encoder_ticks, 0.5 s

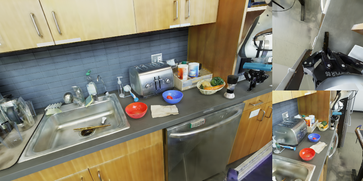R joints -37 38 -16 -109 15 146 18, 385 -497 29, 0 -2 -100, 98 18 0, 20. Camera -24 598 493, 83 -37 -42, -46 -88 -12
1630,2477,1869,806,2219,3709,2248,20

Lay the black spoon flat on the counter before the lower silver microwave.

1623,2500,1877,826,2224,3716,2240,35
